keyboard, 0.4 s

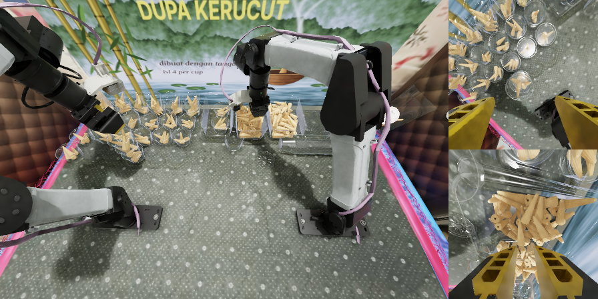R 116 460 451, 10 99 9, -17 -8 98, 26. L -321 342 309, 16 97 19, 80 -1 -61, 90. Camera 557, -1 85 52, 100 1 0

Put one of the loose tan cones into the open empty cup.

R> d1 f16 s1 k2 l1 x1
